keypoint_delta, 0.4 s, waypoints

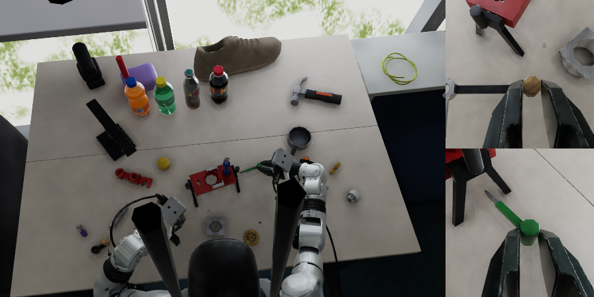R 111 998 430, -79 50 35, 38 -4 92, 14. L -122 955 263, 42 73 53, 75 4 -66, 14. Camera 1047, -1 90 44, 100 1 0

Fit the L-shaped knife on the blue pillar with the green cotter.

R499499501503497513492499487 L621523501524493473552495462
